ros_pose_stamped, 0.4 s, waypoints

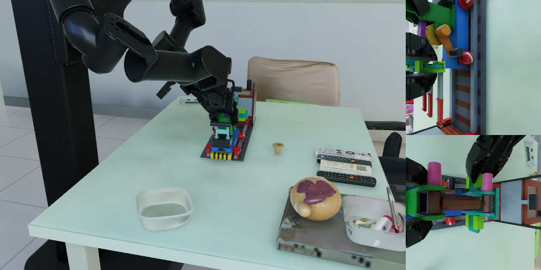R 376 84 119, -4 69 -72, 100 6 1, 42. L 313 188 119, 69 4 -73, -6 100 0, 18. Camera 648 -1114 556, -26 89 -37, 96 28 0
right_pose: {position: {x: 0.3764, y: 0.0839, z: 0.1190}, orientation: {x: -0.635, y: -0.676, z: -0.259, w: 0.271}}
right_gripper: {position: 0.0418}
left_pose: {position: {x: 0.3125, y: 0.1883, z: 0.1189}, orientation: {x: -0.028, y: 0.929, z: 0.011, w: 0.369}}
left_gripper: {position: 0.0184}

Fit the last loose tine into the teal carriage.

right_pose: {position: {x: 0.3764, y: 0.0866, z: 0.1212}, orientation: {x: -0.633, y: -0.675, z: -0.262, w: 0.273}}
right_gripper: {position: 0.0000}
left_pose: {position: {x: 0.3178, y: 0.1889, z: 0.1199}, orientation: {x: -0.029, y: 0.929, z: 0.011, w: 0.369}}
left_gripper: {position: 0.0000}
